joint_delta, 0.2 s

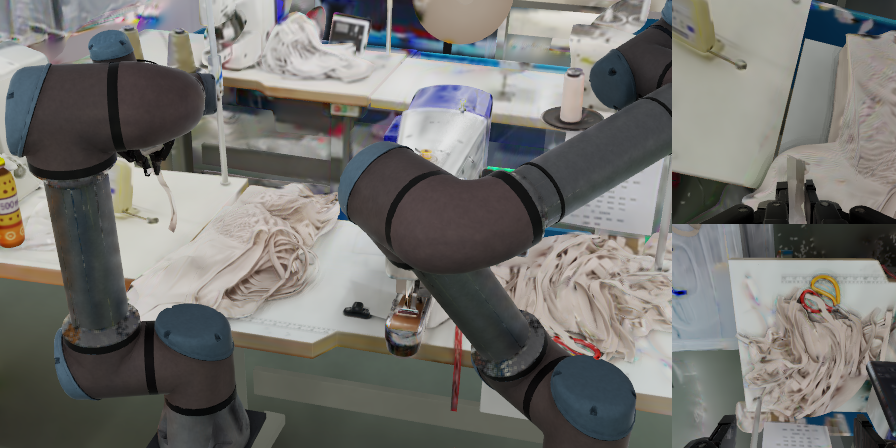R joints 44 -126 109 -94 -71 -42, 375 -371 429, 48 -1 -88, 1 100 -1, 88. L joints 112 -95 111 -126 -98 188, 452 588 276, 36 1 -93, 21 -98 8, 15. Camera -1000 -196 945, 86 23 -45, 26 -97 0

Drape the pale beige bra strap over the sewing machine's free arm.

L500415505595440613486
